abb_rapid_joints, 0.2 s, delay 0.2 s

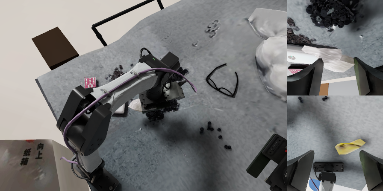R joints -11 86 111 -88 -5 -10, 274 -223 313, 46 -1 -89, 0 -100 1, 87. L joints -3 102 80 -66 1 38, 306 179 100, 3 -3 -100, -66 -75 0, 56. Camera 69 -4 814, 34 26 -90, 62 -79 0
T_ROB_R: MoveAbsJ [-11.0,85.8,110.7,-87.9,-4.8,-10.1], vmax, fine, tool0;
T_ROB_R: g_MoveTo 87.0;
T_ROB_L: MoveAbsJ [-3.4,102.3,79.9,-65.9,1.3,37.5], vmax, fine, tool0;
T_ROB_L: g_MoveTo 55.9;

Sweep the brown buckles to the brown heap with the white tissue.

T_ROB_L: MoveAbsJ [-14.5,103.1,77.1,-62.5,1.6,29.1], vmax, fine, tool0;
T_ROB_L: g_MoveTo 49.8;
